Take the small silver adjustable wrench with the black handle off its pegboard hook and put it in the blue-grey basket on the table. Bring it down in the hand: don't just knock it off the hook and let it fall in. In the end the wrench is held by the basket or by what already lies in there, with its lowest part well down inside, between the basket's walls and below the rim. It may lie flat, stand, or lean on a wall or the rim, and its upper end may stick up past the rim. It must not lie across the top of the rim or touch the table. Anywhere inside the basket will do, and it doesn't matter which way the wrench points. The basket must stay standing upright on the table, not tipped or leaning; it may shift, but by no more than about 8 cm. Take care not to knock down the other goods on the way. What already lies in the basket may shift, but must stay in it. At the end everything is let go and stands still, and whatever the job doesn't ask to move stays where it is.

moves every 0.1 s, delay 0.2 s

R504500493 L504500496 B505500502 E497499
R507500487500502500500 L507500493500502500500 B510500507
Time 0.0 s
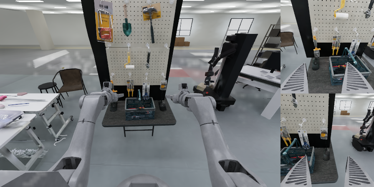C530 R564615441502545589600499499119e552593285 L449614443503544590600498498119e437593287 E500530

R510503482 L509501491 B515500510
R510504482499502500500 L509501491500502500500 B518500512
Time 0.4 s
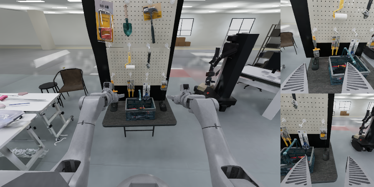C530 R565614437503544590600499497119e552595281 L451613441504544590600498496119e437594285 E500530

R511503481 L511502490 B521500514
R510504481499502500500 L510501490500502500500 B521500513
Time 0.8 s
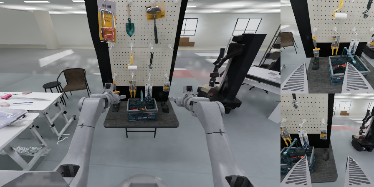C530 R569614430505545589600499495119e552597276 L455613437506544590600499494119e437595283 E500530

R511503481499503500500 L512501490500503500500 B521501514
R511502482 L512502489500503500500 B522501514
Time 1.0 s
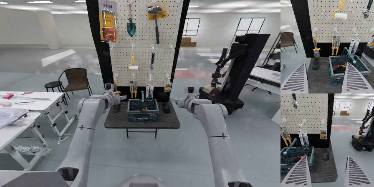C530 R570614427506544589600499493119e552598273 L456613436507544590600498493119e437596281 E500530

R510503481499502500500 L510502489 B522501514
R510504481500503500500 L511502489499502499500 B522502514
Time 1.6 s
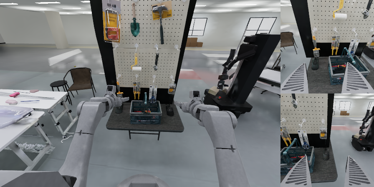C530 R575614417510544589599500489119e551600265 L461614430511544589599498488119e437597277 E500530

R509504481 L510501489499502500500 B521503514
R509503481499503500500 L510502489499502500500 B522503514
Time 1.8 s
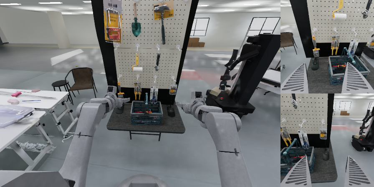C530 R576614413511544589599500488119e551601262 L463613428513544589599498487119e436598276 E500530

R509503480 L509501490500502500500 B522503514
R509503480500502500500 L509502489500503499500 B522502513
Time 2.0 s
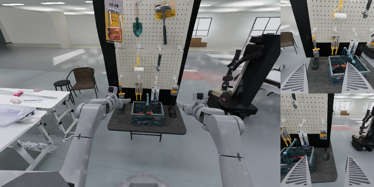C530 R577614410512545589599500486119e550601259 L465613426514544589599499486119e436598275 E500530

R510504480500503499500 L510501489 B522502513
R508502481 L509501489500502500500 B522502514
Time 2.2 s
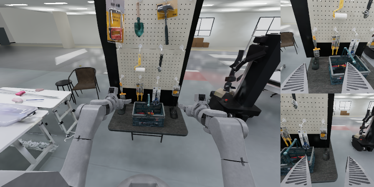C530 R579614406513545588599500485119e550602256 L466614424515544589599498484119e436598273 E500530

R508501482500502500500 L510501489500503500500 B522502514
R508500482500502500500 L508502489 B522503514
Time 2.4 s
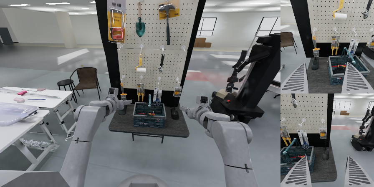C530 R580615402515545588599499484119e550602253 L468614422516544588598498483119e436599272 E500530

R507501481499503500500 L509501489499502500500 B521503514
R508502480 L510501488499502500500 B521503513
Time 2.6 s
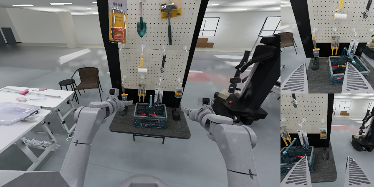C530 R581614399516544588598499483119e549602250 L469614421517544588598498481119e436599270 E500530

R508503480499502500500 L509501489500503500500 B521502513
R508503480500502500500 L509502488 B522502513
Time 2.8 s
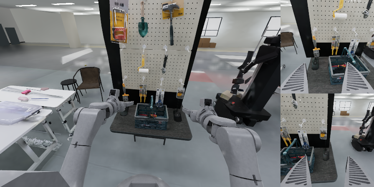C530 R582614396517544588598499481119e549602247 L471614418518544588598498480119e435600269 E500530

R507503480500503500500 L509501488500502499500 B522502514
R508501481 L509500489500502499500 B522502514
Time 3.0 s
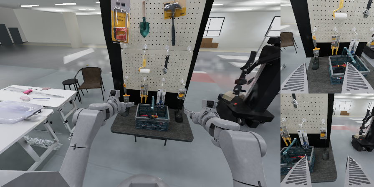C530 R584614392518545588598499480119e548602244 L472614416520544588598499479119e435600267 E500530

R508500481500503500500 L509500489500503500500 B522502514
R508500481 L510501488500503500500 B522502513
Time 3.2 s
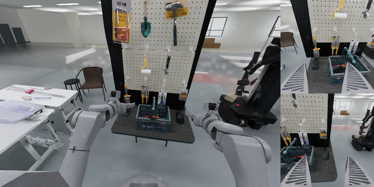C530 R585615388520545587598499478119e547601240 L473614414521544587598498478119e435600266 E500530

R507500481500502500500 L509501488 B522502513
R508500481500503500500 L510501488499503499500 B522503513
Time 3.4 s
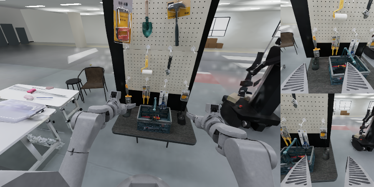C530 R585615385521545587597499477119e546601237 L474614412522544587597499476119e434600264 E500530

R507500481 L509501488 B522503514
R507501481500503500500 L508501488500502500500 B522503514
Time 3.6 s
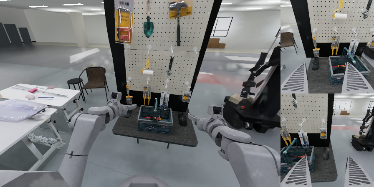C530 R586615381522545587597500476119e546600233 L476614410523544587597498475119e434601263 E500530

R507501480 L508502488500502500500 B522502514
R507500480500502499500 L507501489500502500500 B522502513
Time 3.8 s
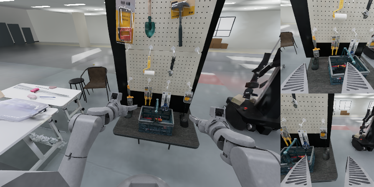C530 R587615378523545586597500474119e545599230 L478614408525544586596498473119e434601261 E500530

R506500481500502499500 L508500489500503500500 B522502513
R507500481500503500500 L509500488 B522502513
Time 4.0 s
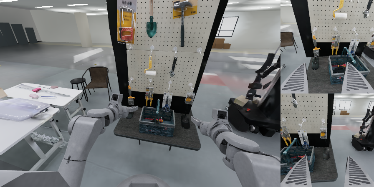C530 R588615374524545586596500473119e544598226 L479614406525544586596498473119e434601260 E500530

R506500480 L509500488500503500500 B522502514
R505500480500502500500 L508501487 B522502514
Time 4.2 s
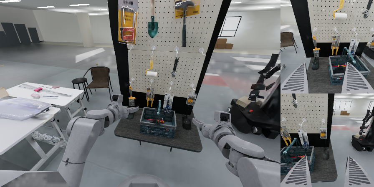C530 R589615371525545586596499472119e543596222 L480614404527544586596498471119e433601258 E500530

R505501480500503500500 L508501487499502500500 B522502514
R505501481 L508501487499502500500 B522502514
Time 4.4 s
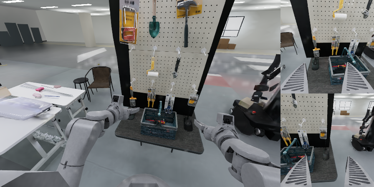C530 R590615367526545585596500471119e542595218 L481614402528544586595499470119e433601257 E500530

R504501481500502500500 L507501488500503500500 B522502514
R504500481 L508502488 B522502514
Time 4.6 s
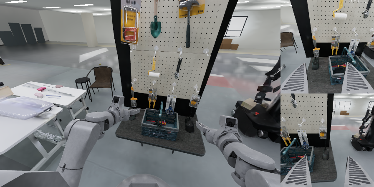C530 R591615363528545585595500469119e541593214 L482614400529544585595499469119e432601255 E500530

R504500481499502500500 L508500488500502499500 B522502513
R503500481500503500500 L508499488500502499500 B522503513
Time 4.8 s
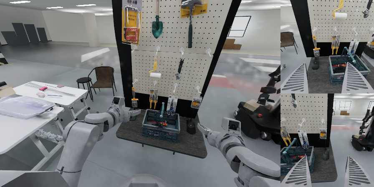C530 R592615360529545585595499468119e540591211 L483614397530544584594499467119e432601254 E500530

R502500481 L507500488500503500500 B522503513
R504501480500502500500 L508500488500503500500 B522503514
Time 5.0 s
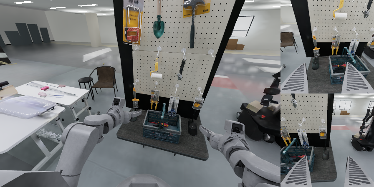C530 R593615356530545584594499466119e539588207 L484614395531544584594498466119e431601252 E500530

R504501480499502500500 L508500488 B522502514
R502500480500502500500 L509500487500503499500 B522502514
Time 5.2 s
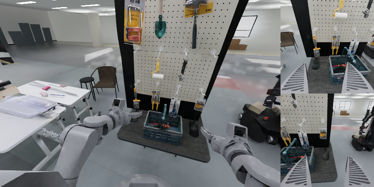C530 R593615352532545584594499465119e538585203 L485614393532544584594499465119e431601250 E500530

R502500480500502500500 L508499487 B522502513
R502501480500502500500 L507499488500502500500 B522502513
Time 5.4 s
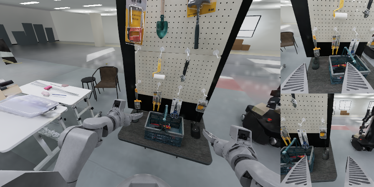C530 R594615349533545583593499464119e537582199 L487614391534544583593498463119e430601249 E500530

R501500488 L505500492 B517502509
R500500495 L501501497 B512502506
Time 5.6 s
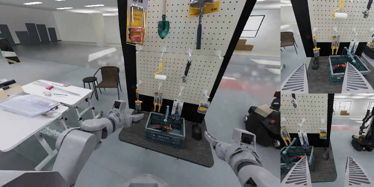C530 R594615345534545583593499463119e536578196 L488614389535544583592498462119e429601247 E500530

B508502503
hold
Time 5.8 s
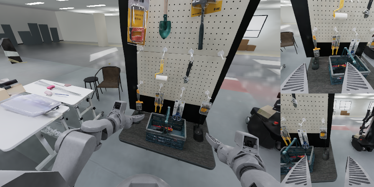C530 R594615343534545582593499462119e536576193 L489614387535544582592498461119e429601246 E500530

hold
hold
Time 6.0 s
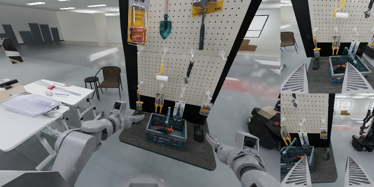C530 R595615343534545582593499462119e536576193 L489614387535544582592498461119e429601246 E500530

hold
hold
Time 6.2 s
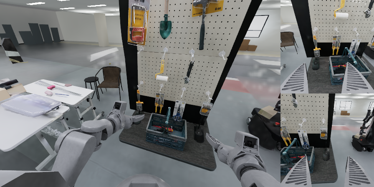C530 R594615343534545583593499462119e536576193 L489614387535544582592498461119e429601246 E500530

R498493509502498500460
R497487517503495501460
R496476530506491501460e526527517
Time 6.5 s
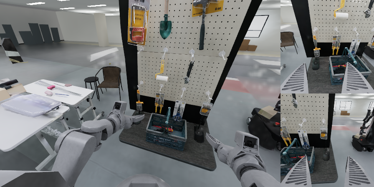C530 R594614343534544583593499462110e536576194 L489614387535544582592498461119e429601246 E500530

R494469539508489501469e533533525
R492464544509487500477
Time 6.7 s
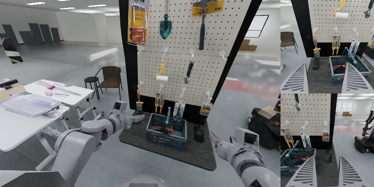C530 R593611347530542586594502466071e538579196 L489614387535544582592498461119e429601246 E500530

R492464546509487501495
R492463546509487501500
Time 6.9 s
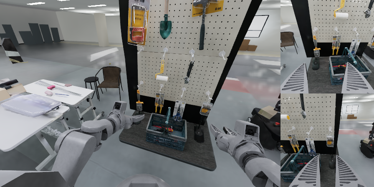C530 R592604355522537590597504474046e545586201 L489614387535544582592498461119e429601246 E500530

R493463547509487501500
R493463547510486501500
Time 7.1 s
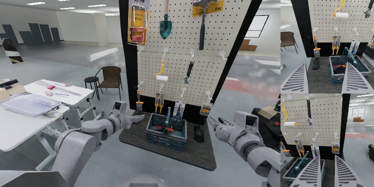C530 R590597364513531594598507484042e550592209 L489614387535544582592498461119e429601246 E500530

R494462547510487501500
R495460546510487500500
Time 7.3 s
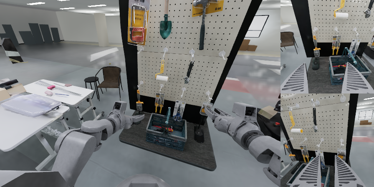C530 R588591373504526597599509494042e556597219 L489614387535544582592498461119e429601246 E500530

R495458546510487500500
R496458547510487501500
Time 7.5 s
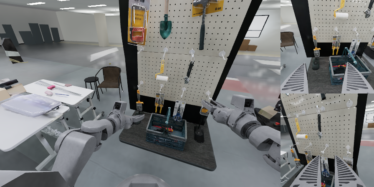C530 R586584381494519598599510504042e562601229 L489614387535544582592498461119e429601246 E500530

R497458547510488501500
R498457546511488501500
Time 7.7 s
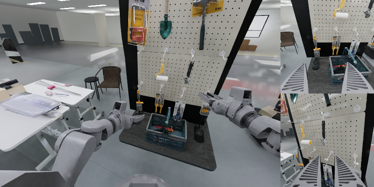C530 R584577390484513598598510515042e569602239 L489614387535544582592498461119e429601246 E500530

R496457546511487501500
R494459545510487501500
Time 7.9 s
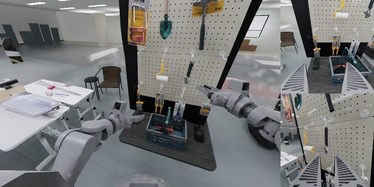C530 R583570399475506597597510524042e574602249 L489614387535544582592498461119e429601246 E500530

R496459544510488501500
R498466535508491501500
